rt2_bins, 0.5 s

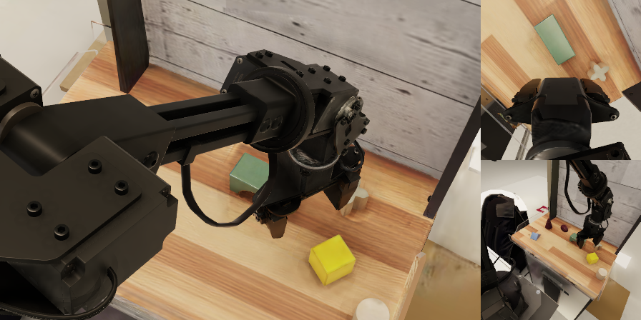R 291 -69 60, 1 0 -100, 81 -59 0, 51. Camera 11 -144 601, 47 23 -85, 44 -90 0

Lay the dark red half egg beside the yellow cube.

0 152 179 134 128 127 133 0
